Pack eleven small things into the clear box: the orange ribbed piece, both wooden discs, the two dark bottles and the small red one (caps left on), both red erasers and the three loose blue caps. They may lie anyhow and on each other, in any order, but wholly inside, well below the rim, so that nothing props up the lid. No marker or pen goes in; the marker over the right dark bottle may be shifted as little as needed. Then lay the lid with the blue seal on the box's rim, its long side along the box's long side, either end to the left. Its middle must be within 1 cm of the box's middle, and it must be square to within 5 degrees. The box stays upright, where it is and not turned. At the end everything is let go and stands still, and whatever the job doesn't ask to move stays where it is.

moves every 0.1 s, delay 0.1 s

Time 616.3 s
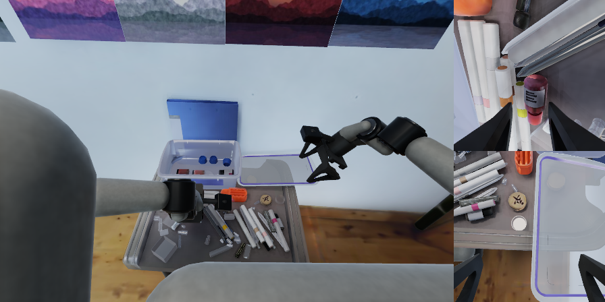C545 R558627354445583500499500600089e614573268 L478656336498594533502533406034e427557281

L504509501
L504505502
L503502502
L503501503
L503501503
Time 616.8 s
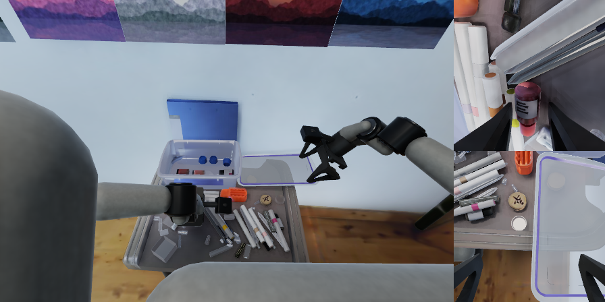C545 R558627354445583500499500600089e614573268 L478658336498595532502532405034e428559281

L503501503
L503501502
L502501502
hold
hold
hold
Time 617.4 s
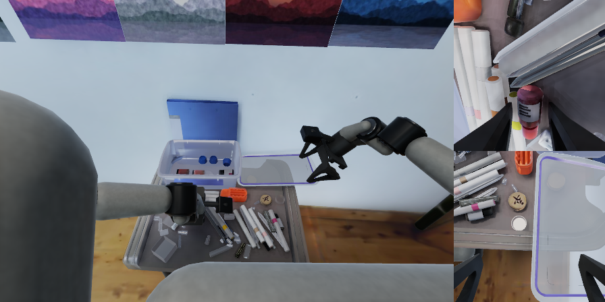C545 R558627354445583500499500600089e614573268 L479658336499594533502533406034e428559281

L500501500500500500466
L500501500500500500466
L500501500500500500480
L500501500500500500481
L500501500500500500481
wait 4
L500493500
L500485500
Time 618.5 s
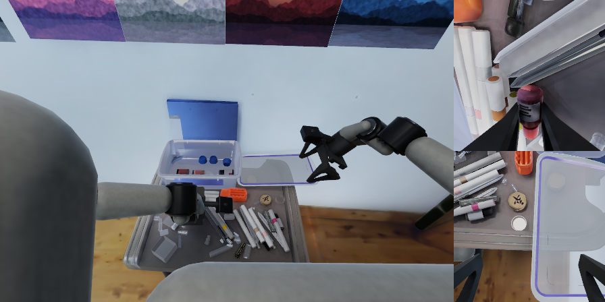C545 R558627354445583500499500600089e614573268 L479658336499594533502533406020e428557281

L499468501
L494456502
L490449513497499499490
L487448523495499498490
L482457544497498498490
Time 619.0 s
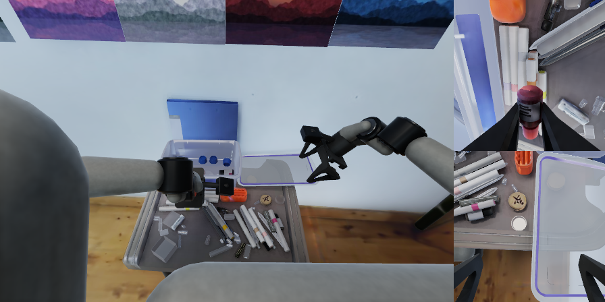C545 R558627354445583500499500600089e614573268 L478636342502595531502531405020e426546282

L480469557499498498490
L478488559498498499490
L483499557497500498490
L486506557497501498490
L486512555
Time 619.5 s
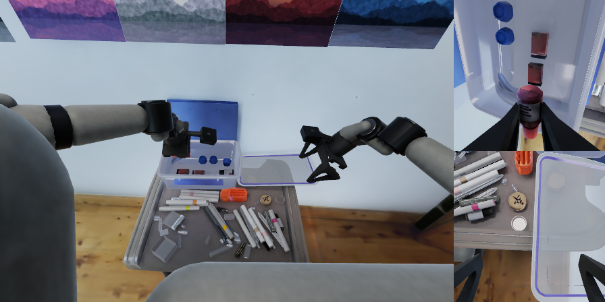C545 R558627354445583500499500600089e614573268 L465627378504595529505529405020e432544288

L494530536
L502544520
L507551506497501498490
L507550501
L504539501
